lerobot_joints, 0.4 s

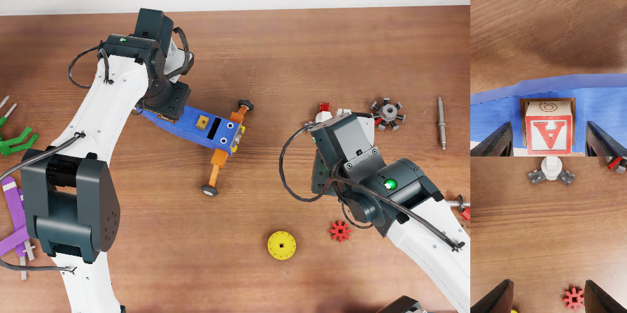R joints 28 71 60 -55 16 33, 271 -157 190, 48 -5 -88, -15 -99 -2, 50. L joints -12 120 102 -62 2 11, 436 149 115, 16 -7 -98, -39 -92 0, 51. Camera 24 20 904, 36 0 -93, -3 -100 -1
{"right_j1.pos": 27.9, "right_j2.pos": 70.7, "right_j3.pos": 59.8, "right_j4.pos": -54.8, "right_j5.pos": 16.2, "right_j6.pos": 33.0, "right_grip.pos": 53, "left_j1.pos": -12.2, "left_j2.pos": 119.6, "left_j3.pos": 101.9, "left_j4.pos": -61.8, "left_j5.pos": 1.7, "left_j6.pos": 11.0, "left_grip.pos": 55}

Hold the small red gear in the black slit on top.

{"right_j1.pos": 25.2, "right_j2.pos": 71.1, "right_j3.pos": 57.8, "right_j4.pos": -57.3, "right_j5.pos": 12.1, "right_j6.pos": 30.5, "right_grip.pos": 59, "left_j1.pos": -12.2, "left_j2.pos": 119.6, "left_j3.pos": 103.8, "left_j4.pos": -64.0, "left_j5.pos": 1.7, "left_j6.pos": 10.9, "left_grip.pos": 55}
